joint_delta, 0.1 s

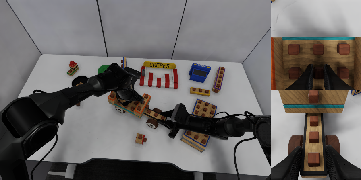R joints 7 112 -35 -69 -52 17, 315 -99 62, 35 80 -49, 92 -39 1, 31. L joints -37 116 -89 6 52 -16, 378 44 97, 23 -10 -97, -40 -92 0, 13. Camera 20 -8 695, 56 4 -83, 7 -100 0

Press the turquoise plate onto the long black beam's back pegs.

R500500500500500500469 L499527513496512495487
